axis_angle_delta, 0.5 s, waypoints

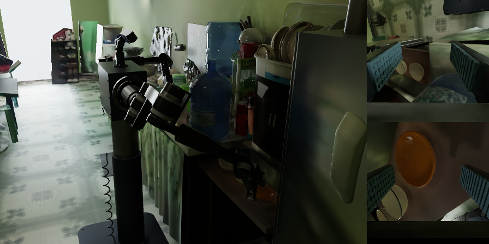R 492 -526 73, 50 35 -79, -64 -46 -61, 78. L 324 147 289, -5 -61 -79, 6 79 -61, 60. Camera -332 -1656 908, 35 87 -34, 93 -37 0

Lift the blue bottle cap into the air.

right position: 0.0 -0.1 0.3; rotation: 0.50 -0.62 0.60 0.1; gripper: 8.4
left position: 0.3 0.7 -0.2; rotation: 0.44 -0.90 0.09 1.0; gripper: 6.2
